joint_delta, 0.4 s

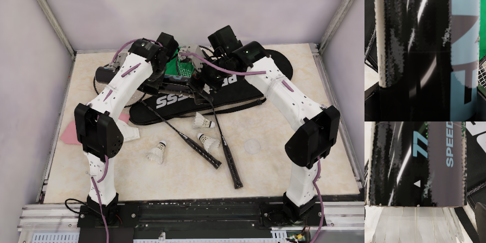R joints 33 108 112 -58 -23 -30, 357 -14 235, 21 62 -75, 94 -33 -1, 87. L joints -28 116 118 -79 -32 -104, 417 155 196, 40 38 -83, 91 -25 32, 63. Camera -158 20 953, 48 3 -88, 0 -100 -4

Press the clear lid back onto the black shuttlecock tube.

R485515621350492474501 L500500500500500500460
